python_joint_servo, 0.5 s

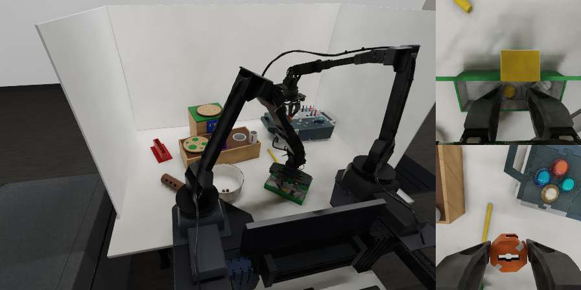R joints 19 11 11 -1 68 8, 372 -165 187, 0 0 -100, 22 -98 0, 44. L joints -75 27 27 2 32 -30, 103 -67 21, 4 -7 -100, -74 -68 2, 32. Camera -402 323 664, 79 -17 -59, -21 -98 0
right.servo_j([0.332, 0.187, 0.189, -0.012, 1.189, 0.132])
right.gripper.move(0.044)
left.servo_j([-1.315, 0.479, 0.472, 0.037, 0.550, -0.522])
left.gripper.move(0.032)

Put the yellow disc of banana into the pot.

right.gripper.move(0.000)
left.servo_j([-1.306, 0.474, 0.492, 0.029, 0.548, -0.507])
left.gripper.move(0.033)
